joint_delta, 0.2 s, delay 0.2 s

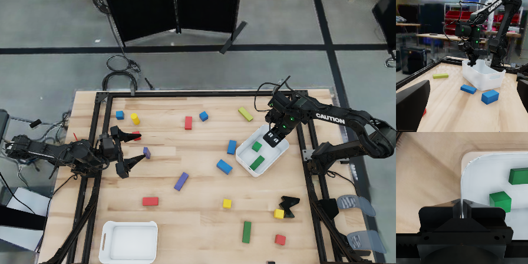R joints -48 74 36 -48 -7 1, 130 -309 57, -2 16 -99, -67 73 13, 2. L joints -12 3 0 5 -28 -3, 33 221 205, 28 -96 1, -96 -28 7, 79. Camera -314 2 1072, 42 1 -91, 0 -100 -2

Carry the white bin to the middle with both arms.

R534516511506500508498
